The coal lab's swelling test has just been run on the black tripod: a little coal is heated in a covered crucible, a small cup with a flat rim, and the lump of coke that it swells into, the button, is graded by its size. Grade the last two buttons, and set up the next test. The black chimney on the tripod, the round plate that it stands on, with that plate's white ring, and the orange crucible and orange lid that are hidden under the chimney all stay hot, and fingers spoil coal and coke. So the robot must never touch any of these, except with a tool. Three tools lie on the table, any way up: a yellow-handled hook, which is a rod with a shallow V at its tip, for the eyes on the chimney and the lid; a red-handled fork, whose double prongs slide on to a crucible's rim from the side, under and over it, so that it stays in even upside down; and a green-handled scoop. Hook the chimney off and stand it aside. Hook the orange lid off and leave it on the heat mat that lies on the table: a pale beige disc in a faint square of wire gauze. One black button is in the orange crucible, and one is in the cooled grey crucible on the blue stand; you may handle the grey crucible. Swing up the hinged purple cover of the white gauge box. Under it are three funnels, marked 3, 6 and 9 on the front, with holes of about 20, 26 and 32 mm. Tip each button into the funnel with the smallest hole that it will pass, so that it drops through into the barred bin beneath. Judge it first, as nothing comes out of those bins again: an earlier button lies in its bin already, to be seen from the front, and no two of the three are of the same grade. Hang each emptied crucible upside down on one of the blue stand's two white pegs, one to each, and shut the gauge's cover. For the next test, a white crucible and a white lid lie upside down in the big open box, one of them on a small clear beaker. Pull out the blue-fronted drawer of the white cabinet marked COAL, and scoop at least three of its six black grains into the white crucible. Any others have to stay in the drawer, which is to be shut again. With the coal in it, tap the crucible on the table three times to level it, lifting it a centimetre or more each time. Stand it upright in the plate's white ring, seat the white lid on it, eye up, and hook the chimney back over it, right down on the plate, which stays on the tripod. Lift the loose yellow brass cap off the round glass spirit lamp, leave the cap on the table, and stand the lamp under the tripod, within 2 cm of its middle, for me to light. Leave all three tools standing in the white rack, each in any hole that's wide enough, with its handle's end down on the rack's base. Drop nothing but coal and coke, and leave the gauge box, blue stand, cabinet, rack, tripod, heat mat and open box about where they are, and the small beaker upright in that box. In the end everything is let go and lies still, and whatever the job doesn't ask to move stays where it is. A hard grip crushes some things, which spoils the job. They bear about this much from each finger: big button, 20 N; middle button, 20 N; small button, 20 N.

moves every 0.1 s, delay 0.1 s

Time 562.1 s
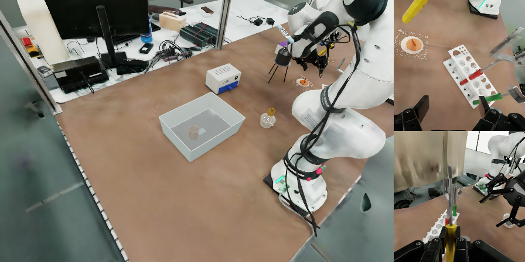C549 R683623505500537407400491497016e784535547 L657641478562578506552464423078e607526372

R530508467474495492490 L500501502
R529509467474495492490
R527509469476496492490
R522509476482497492490
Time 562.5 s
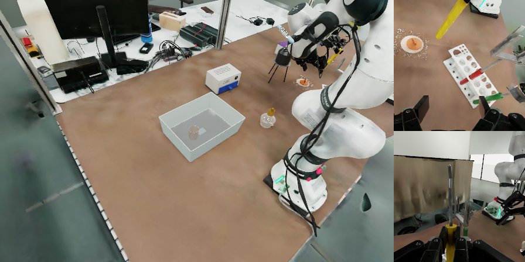C549 R690623495507511401400494492016e780540555 L657641478562578505552464423078e607526373

R518514482487497493490 L500499502
R515517487491498494490 L500499502
R514519489493498495490 L500499502
R513519489495498495490 L500499502
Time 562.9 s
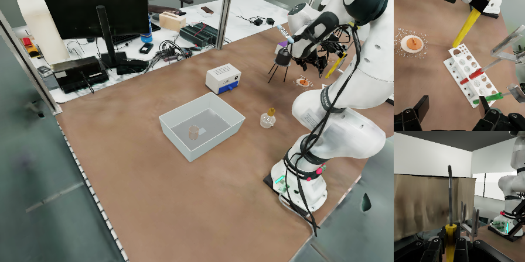C549 R693625492509499400401496491016e777546561 L656642478562578505552464423078e607526373

R513517491497498495490 L500499502
R512518492499498495490 L500499502
R511519493501498496490
R511520494502498496490
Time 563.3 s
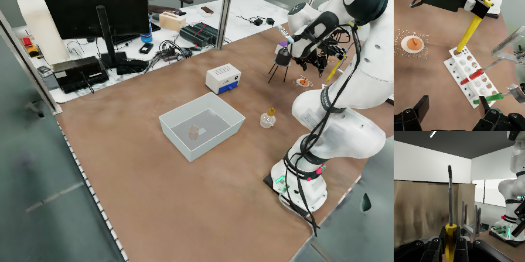C549 R693627490509493401400496491016e775549564 L656641478562578506552464423078e607526373

R510523495503498496490
R510523495504498496490
R510523495504498496490
R510521496504498497490
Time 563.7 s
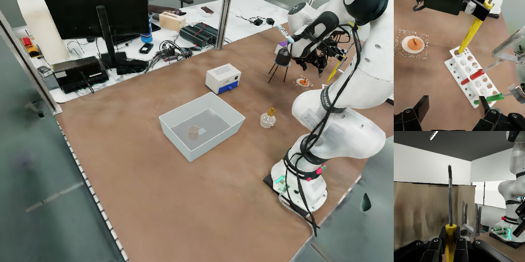C549 R693628490509491401400496491016e774550565 L656641478562579506552465423078e607526373

R510520496505498497490
R510519496505498497490
R510519496505498496490
R510519496505498496490
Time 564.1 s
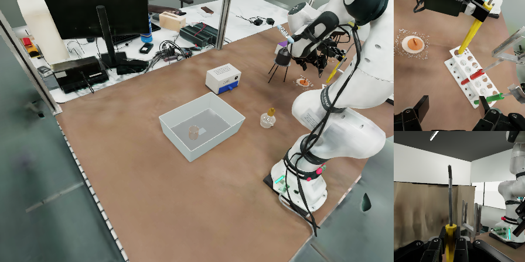C549 R693628490509491401400496491016e774551566 L656641478562579506552465423078e607526373

R510519496505498496490
R510519496505498496490
R510519496505498496490
R510517496504497496490
R509511497503498497490
R505506499502499498490
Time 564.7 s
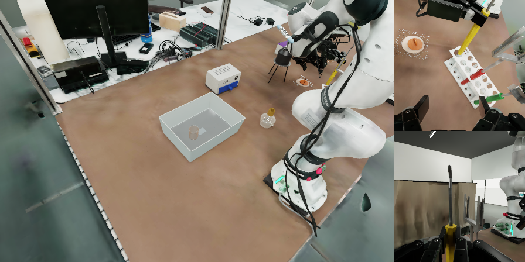C549 R695632489510493401400498490016e773551565 L656641478562579506552465423078e607526373

R503503501
R503502502
R503501501
R503501501
R503501501
R503501501
R503501501
R503501501
R502500501
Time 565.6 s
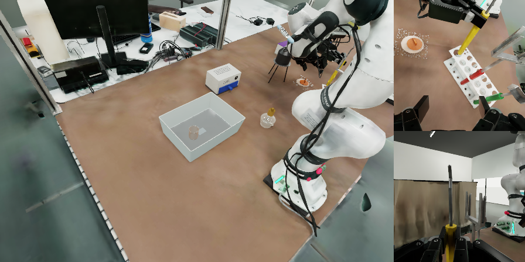C549 R696633489510494401401498490016e773551565 L656641478562578505552464423078e607526373

hold
hold
hold
hold
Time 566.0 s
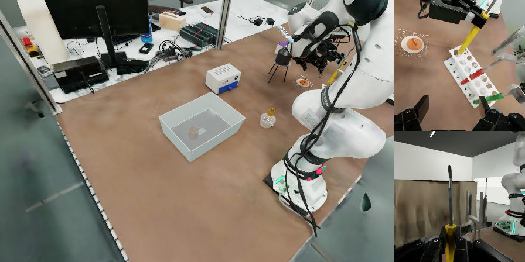C549 R696633488510494401401499490016e773551565 L656641478562578505552464423078e607526373

hold
hold
hold
hold
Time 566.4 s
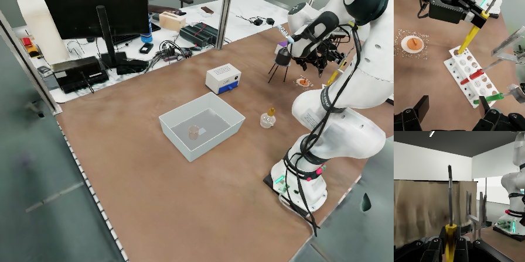C549 R696633489510494401401499490016e773551565 L656641478562578505552464423078e607526373

hold
hold
hold
hold
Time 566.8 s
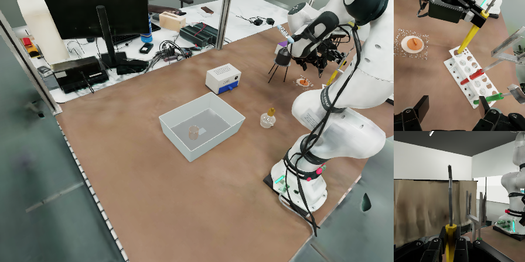C549 R696633489510495401401500490016e773550565 L656641478562578505552464423078e607526373

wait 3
R500502500
R500504500
R500506500
R500508500
R500509501
R500510501
R499511501
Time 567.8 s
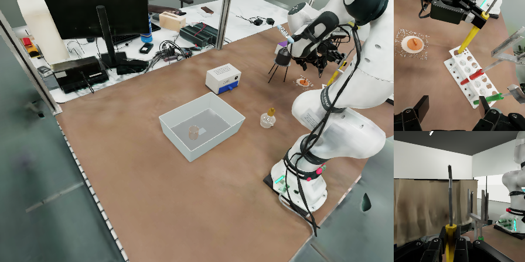C549 R697634489511496401401500489016e773550565 L656641478562578505552464423078e607526373

R499512502
R498513501
R498513501
R498513500
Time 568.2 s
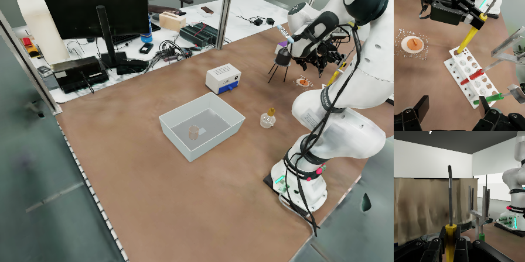C549 R697636489511497401401501489016e773551565 L656641478562578505552464423078e607526373

R498514500498500502490
R498514500
R497514500498500503490
R497512499498500503490
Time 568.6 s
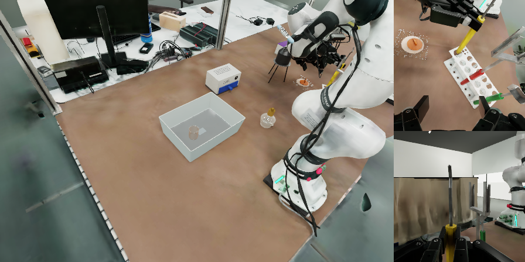C549 R698638489511497401401502489016e773551566 L656641478562578505552464423078e607526373

R496510499498500503490
R496509499498500503490
R496509499498500503490
R496509499498500503490
R496509499498500503490
R496508499498500502490
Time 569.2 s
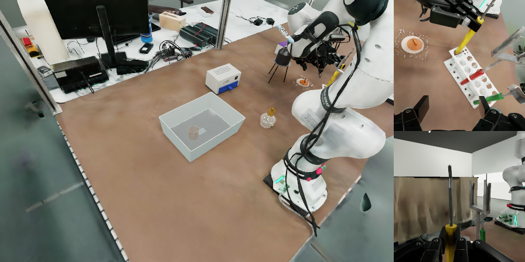C549 R698639490510497401401501490016e773552566 L656641478562578505552464423078e607526373

R496505499
R496502499
R496500500
R496499500
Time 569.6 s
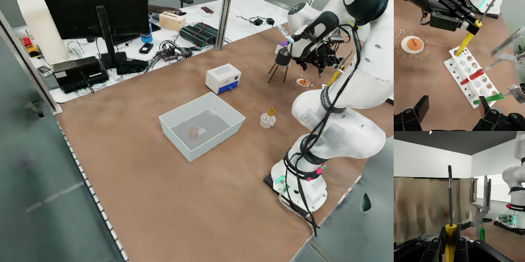C549 R698641489510495401401500490016e772554567 L656641478562578505552464423078e607526373

R497499500
R498499500
hold
hold
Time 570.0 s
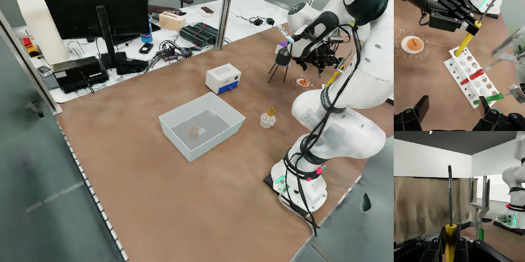C549 R697641489510496401401499490016e771554567 L656641478562578505552464423078e607526373

hold
R500504500
R501509500
R501513500
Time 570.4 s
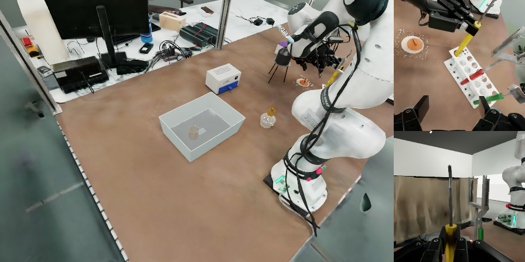C549 R697642489511496401401499489016e771555567 L656641478562578505552464423078e607526373

R500516500
R499517499
R498518499
R498517499
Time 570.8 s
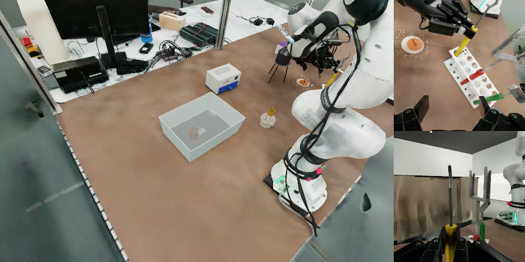C549 R697646489511496401401499489016e769558569 L656641478562578505552464423078e607526373

R498517499e495517512
R498517499e496518512
R498516500
R498509499
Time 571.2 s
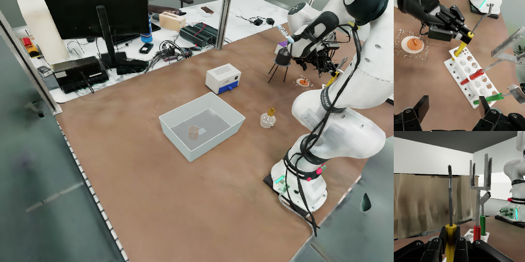C549 R698652489511497401401500489016e767561571 L656641478562578505552464423078e607526373

R498508500
R498507500
R498508500
R499508500
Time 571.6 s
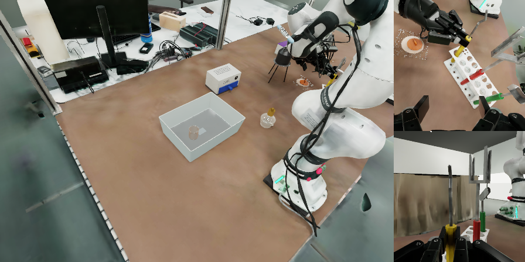C549 R697655489511496401401500489016e766564572 L656641478562578505552464423078e607526373

R499509500e500512510
R499509500e501513510
R499507500
R498502499
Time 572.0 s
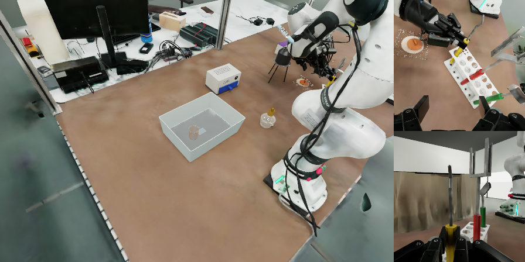C549 R697658489512497401401499488016e766567573 L656641478562578505552464423078e607526373

R498498500
R498496500
R499495500
R499495500
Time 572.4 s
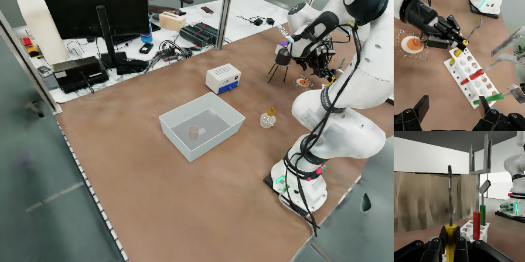C549 R697659489511496401401499489016e765568574 L656641478562578505552464423078e607526373

R499495500
R499495500
R499495500
R500495500
R500495500
R500495500
R500496500
R500496500
R501497500
R501497499
R501498499
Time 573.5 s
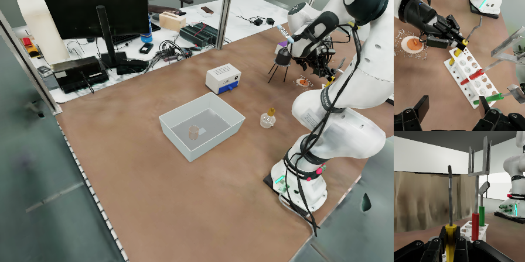C549 R697659489511496401401499489016e766568575 L656641478562578505552464423078e607526373

R502498499
R502499499
R502499499
R502499499
R502498499
R502498499
R502498499
R503499499
R503499499
R503499499
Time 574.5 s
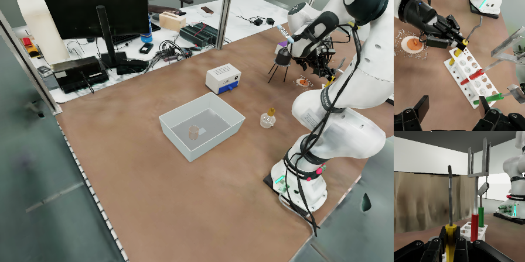C549 R696658489511496401401498489016e766569575 L656641478562578505552464423078e607526373

R502499500
hold
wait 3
R501500499500500499519 L490503491496494499478
R501500500500500499519 L479506482491488498478
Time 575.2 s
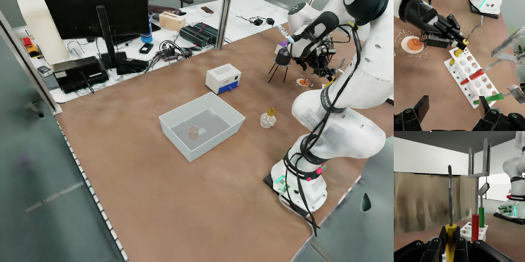C549 R697658489511495401401498490016e766569575 L656641478562578505552464423078e607526373

R501500500500500499519 L469509473487482497479
R500500500500500499511 L464508467485479497495
R499499509 L462507463484479499500
R498498517 L460506462484480501500
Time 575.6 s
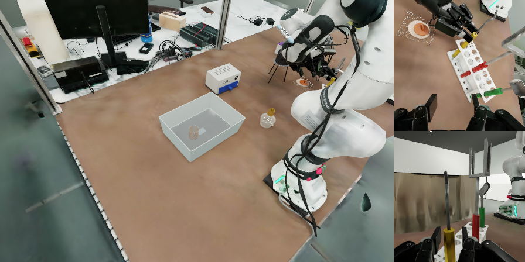C549 R697658489511495401401499490035e767569576 L648645473563578505562454437056e604525370

R497497520e507504509 L468504469488484502500
R496495524e508505510 L468505471489486505500
R495494526 L467507470488488508500
R494494524 L469508473489489509500
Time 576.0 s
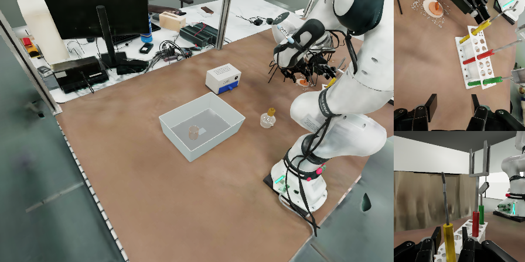C549 R697658495510497401400499490035e769569578 L637648463560580503573447456056e596525363

R493494524 L467508472489490512500
R493495525 L465508470489492514500
R494496522 L469507473490493514500
R495498517 L469506472490494516500
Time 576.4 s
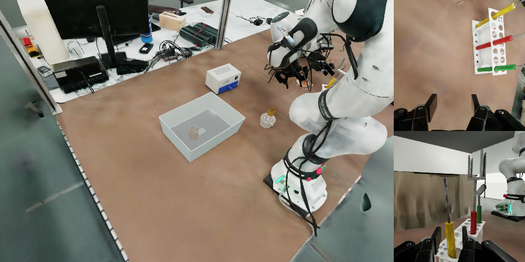C549 R696656501509497401400498491035e771569579 L627651456550586499582452468056e594525358

R496500511 L467507469489495519500
R497501506 L474505475492497515500
R498501503 L473505476493497517500
R498500503 L471506475493498520500
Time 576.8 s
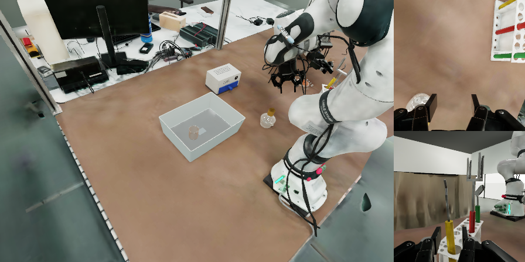C549 R696656503509496400400498491035e771569580 L619654449537593492589462475056e594525354

R498500503 L476504479495498517500
R498500503 L478503480496499517500
R498500503 L478502481497499517500
R498500503 L478502481497500518500
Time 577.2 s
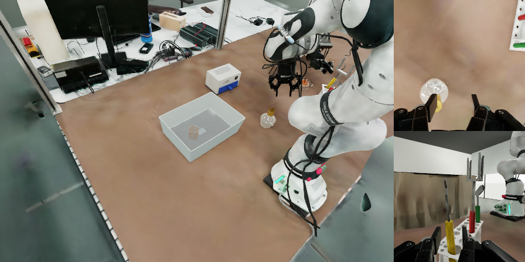C549 R696656503509496401400498491035e771570580 L613656444523597488594475477056e595525352

R498501503 L484500485498499513500
R498502502 L486499487498499512500
R498503500 L486499489499499511500
R499502499 L485499489499500511500
